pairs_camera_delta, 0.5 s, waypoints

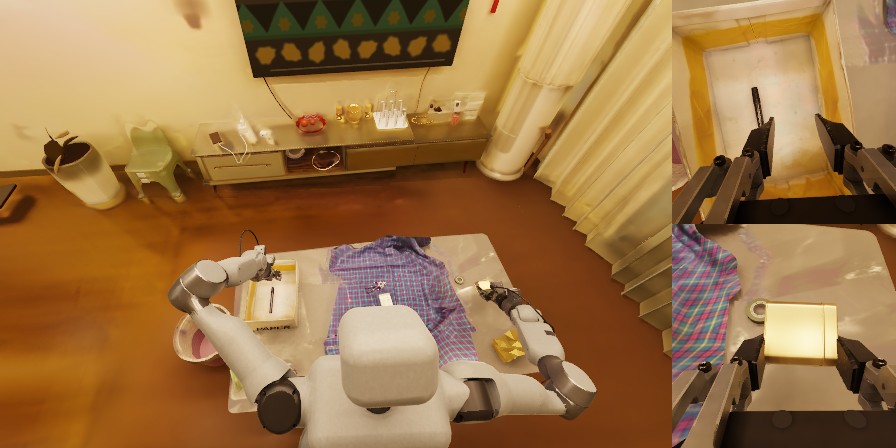R 698 298 1429, -4 -17 99, 99 -17 2, 52. L -276 257 1386, 11 41 91, 99 -3 -10, 36. Camera 1427, -3 -62 -78

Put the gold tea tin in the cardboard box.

R: position x=-13 y=-6 z=-9 rotation rx=+2.7 ry=-1.0 rz=-2.3 grip=-42 | L: position x=+2 y=-3 z=-3 rotation rx=+0.0 ry=+0.0 rz=+0.2
